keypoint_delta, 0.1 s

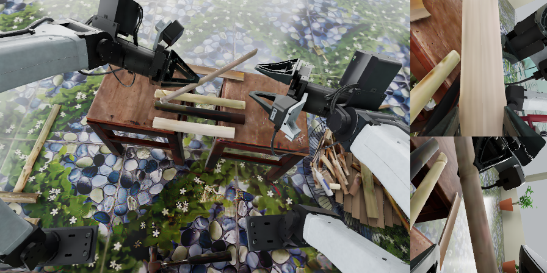R 135 350 278, -88 18 44, -5 -96 29, 64. L -9 377 302, 94 30 -16, 20 -87 -45, 35. Camera 714, 5 92 39, 100 -6 0

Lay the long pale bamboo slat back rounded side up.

R485501521490482503493467477 L497482485504470521517458498
